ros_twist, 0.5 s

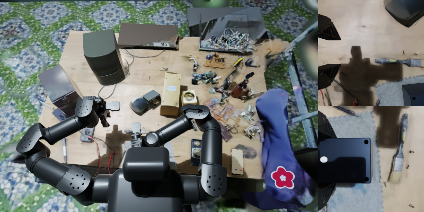R 216 52 64, 0 -1 -100, 13 -99 1, 80. L 394 269 137, 0 0 -100, -100 0 0, 48. Camera -11 -50 1244, 41 0 -91, -1 -100 -1

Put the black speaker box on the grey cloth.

right_twist: {linear: {x: 0.000, y: 0.001, z: -0.026}, angular: {x: 0.00, y: 0.00, z: 0.00}}
right_gripper: {position: 0.039}
left_twist: {linear: {x: 0.000, y: 0.000, z: 0.000}, angular: {x: 0.00, y: 0.00, z: 0.00}}
left_gripper: {position: 0.048}
